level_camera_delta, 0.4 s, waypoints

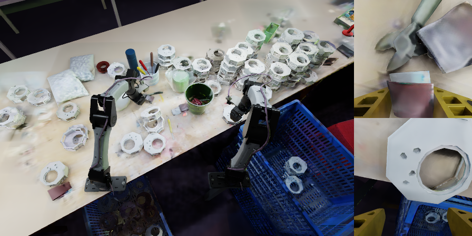R 353 891 527, -1 100 0, 74 1 67, 65. L -233 966 680, 17 97 19, 76 0 -65, 39. Camera 979, 1 87 50, 100 -1 0

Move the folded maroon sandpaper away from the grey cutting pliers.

R500500500500500500501 L496470496500500500497
